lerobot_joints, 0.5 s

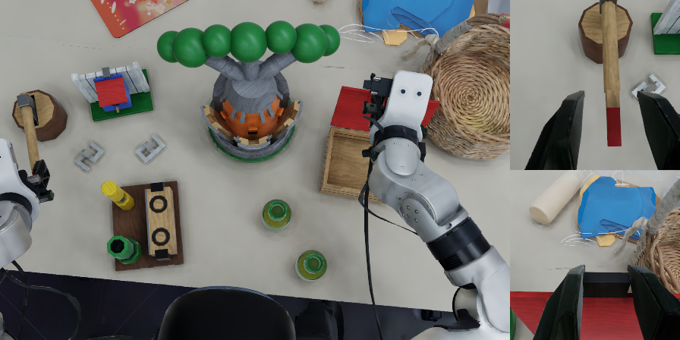R joints -63 -66 43 -5 100 22 -48, 418 -188 166, 89 -8 -45, -10 -100 -1, 30. L joints -7 63 39 -14 -102 73 48, 275 334 116, 67 22 -71, 31 -95 0, 37. Camera 96 -14 917, 24 2 -97, 7 -100 0
{"right_j1.pos": -62.7, "right_j2.pos": -65.8, "right_j3.pos": 43.0, "right_j4.pos": -5.2, "right_j5.pos": 99.9, "right_j6.pos": 21.7, "right_j7.pos": -47.9, "right_grip.pos": 37, "left_j1.pos": -6.8, "left_j2.pos": 63.0, "left_j3.pos": 39.0, "left_j4.pos": -13.8, "left_j5.pos": -102.2, "left_j6.pos": 73.1, "left_j7.pos": 47.8, "left_grip.pos": 46}

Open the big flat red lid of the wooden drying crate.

{"right_j1.pos": -61.1, "right_j2.pos": -63.7, "right_j3.pos": 39.5, "right_j4.pos": -4.0, "right_j5.pos": 97.6, "right_j6.pos": 24.3, "right_j7.pos": -47.6, "right_grip.pos": 33, "left_j1.pos": -6.8, "left_j2.pos": 63.0, "left_j3.pos": 39.0, "left_j4.pos": -13.8, "left_j5.pos": -102.2, "left_j6.pos": 73.1, "left_j7.pos": 47.8, "left_grip.pos": 47}
